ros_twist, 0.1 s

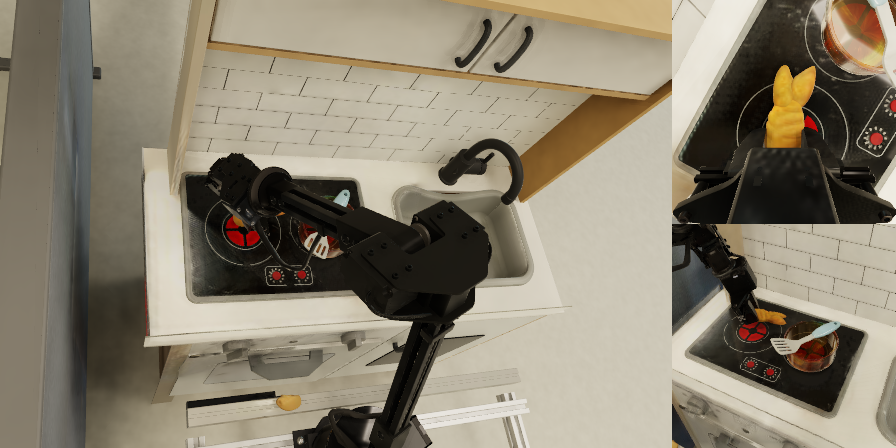R 323 89 110, 18 -30 -94, -86 -51 0, 29. Camera -3 249 765, 40 -37 -84, -15 -93 34

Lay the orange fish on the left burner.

twist: {linear: {x: -0.038, y: 0.019, z: -0.066}, angular: {x: -0.01, y: -0.02, z: -0.09}}
gripper: {position: 0.000}
